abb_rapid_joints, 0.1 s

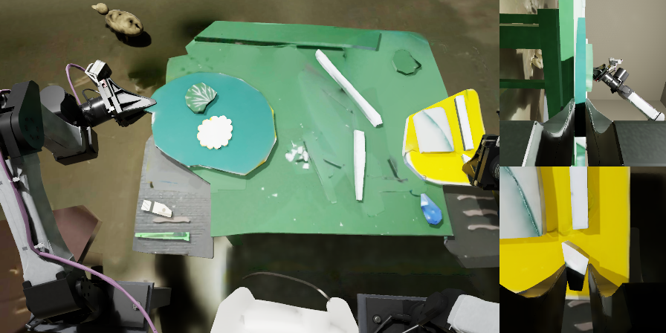R joints -30 87 37 -5 -20 -24, 301 -432 17, 64 2 -77, 2 -100 -1, 21. L joints 17 151 64 83 77 -86, 435 263 -8, 50 -87 -1, 2 -1 100, 9. Camera 57 -5 714, 31 4 -95, 5 -100 -3
T_ROB_R: MoveAbsJ [-29.7,87.1,37.5,-5.3,-19.6,-24.3], vmax, fine, tool0;
T_ROB_R: g_MoveTo 20.6;
T_ROB_L: MoveAbsJ [17.2,151.3,64.4,82.8,77.2,-86.5], vmax, fine, tool0;
T_ROB_L: g_MoveTo 8.8;

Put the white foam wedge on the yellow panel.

T_ROB_R: MoveAbsJ [-29.5,86.9,35.7,-5.0,-19.7,-24.6], vmax, fine, tool0;
T_ROB_R: g_MoveTo 34.1;
T_ROB_L: MoveAbsJ [17.1,151.4,64.2,82.2,77.1,-86.0], vmax, fine, tool0;
T_ROB_L: g_MoveTo 48.6;
